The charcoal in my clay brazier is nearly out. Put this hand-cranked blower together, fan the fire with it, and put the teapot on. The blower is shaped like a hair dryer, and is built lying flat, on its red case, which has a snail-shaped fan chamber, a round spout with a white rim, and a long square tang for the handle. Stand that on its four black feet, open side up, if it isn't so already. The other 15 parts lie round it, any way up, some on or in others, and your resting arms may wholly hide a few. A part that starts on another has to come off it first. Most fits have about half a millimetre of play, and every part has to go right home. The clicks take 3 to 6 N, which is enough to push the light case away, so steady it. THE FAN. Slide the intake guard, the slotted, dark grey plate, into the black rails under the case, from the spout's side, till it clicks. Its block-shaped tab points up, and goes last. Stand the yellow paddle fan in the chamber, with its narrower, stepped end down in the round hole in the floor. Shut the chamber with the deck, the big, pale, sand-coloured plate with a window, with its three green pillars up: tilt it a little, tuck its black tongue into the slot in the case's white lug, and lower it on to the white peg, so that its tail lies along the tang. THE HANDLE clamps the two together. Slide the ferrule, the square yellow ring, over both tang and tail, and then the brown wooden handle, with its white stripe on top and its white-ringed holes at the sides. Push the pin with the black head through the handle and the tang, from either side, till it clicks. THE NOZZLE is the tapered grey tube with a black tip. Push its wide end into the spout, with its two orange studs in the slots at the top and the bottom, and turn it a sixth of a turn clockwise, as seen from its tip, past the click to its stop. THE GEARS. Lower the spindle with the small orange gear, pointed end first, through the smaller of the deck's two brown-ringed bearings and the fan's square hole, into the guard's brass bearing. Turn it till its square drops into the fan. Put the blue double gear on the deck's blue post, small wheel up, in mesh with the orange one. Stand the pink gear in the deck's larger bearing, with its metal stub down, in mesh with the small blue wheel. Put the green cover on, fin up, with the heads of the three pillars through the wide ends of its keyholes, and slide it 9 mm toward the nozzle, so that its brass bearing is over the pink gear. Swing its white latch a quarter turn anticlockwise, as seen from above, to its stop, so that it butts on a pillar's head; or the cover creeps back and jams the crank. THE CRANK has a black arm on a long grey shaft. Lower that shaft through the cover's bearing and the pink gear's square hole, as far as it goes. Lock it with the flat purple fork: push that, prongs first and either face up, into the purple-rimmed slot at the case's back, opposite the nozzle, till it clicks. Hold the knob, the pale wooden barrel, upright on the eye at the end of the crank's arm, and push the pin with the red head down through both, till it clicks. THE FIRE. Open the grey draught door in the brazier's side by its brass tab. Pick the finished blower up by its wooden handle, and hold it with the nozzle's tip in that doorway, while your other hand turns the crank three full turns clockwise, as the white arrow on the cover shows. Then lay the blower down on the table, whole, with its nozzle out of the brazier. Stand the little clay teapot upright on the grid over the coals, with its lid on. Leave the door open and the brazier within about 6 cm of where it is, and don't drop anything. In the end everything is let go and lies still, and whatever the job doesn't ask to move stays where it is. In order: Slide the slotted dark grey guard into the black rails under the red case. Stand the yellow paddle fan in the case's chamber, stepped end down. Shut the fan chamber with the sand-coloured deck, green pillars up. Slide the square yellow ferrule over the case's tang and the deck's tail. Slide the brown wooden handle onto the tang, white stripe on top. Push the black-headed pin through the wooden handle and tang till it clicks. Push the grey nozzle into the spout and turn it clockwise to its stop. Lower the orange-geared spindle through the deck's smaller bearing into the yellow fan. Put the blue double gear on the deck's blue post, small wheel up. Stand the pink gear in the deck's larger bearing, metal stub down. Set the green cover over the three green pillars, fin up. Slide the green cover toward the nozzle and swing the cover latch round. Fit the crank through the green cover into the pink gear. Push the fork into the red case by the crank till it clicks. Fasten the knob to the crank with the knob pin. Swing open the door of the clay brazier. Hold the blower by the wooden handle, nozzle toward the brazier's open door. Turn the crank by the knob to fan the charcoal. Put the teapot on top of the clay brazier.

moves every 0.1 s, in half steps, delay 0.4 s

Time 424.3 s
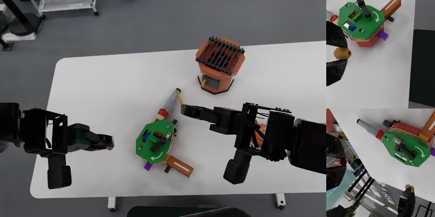C565 R500656320434556550430429487012e616609243 L442685305542590510411543485022e369597239

R483494491470516510490 L527462510481476481490
R483494491470516510490 L533468507479476481490
R485496492469516507490 L536474505476476482490
R483496491469516507490 L540482502474478482490
